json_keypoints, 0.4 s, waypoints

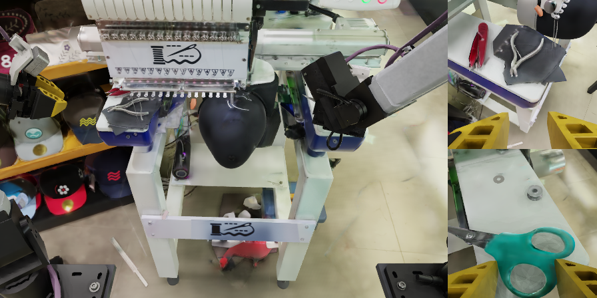R 358 -215 43, 74 -31 -60, -38 -93 2, 43. L 358 373 86, 38 -74 -55, -88 -47 2, 30. Camera -193 33 510, 69 0 -72, 0 -100 0
{"right": {"points": [270.0, -177.2, 115.1, 370.3, -185.6, 42.6, 346.5, -244.2, 43.9]}, "left": {"points": [312.3, 461.7, 152.1, 335.9, 361.1, 86.2, 379.9, 384.3, 85.3]}}

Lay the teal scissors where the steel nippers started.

{"right": {"points": [271.0, -180.0, 94.5, 363.4, -207.9, 22.4, 355.9, -226.5, 22.8]}, "left": {"points": [312.3, 461.7, 151.7, 335.4, 360.8, 85.9, 380.4, 384.6, 85.0]}}
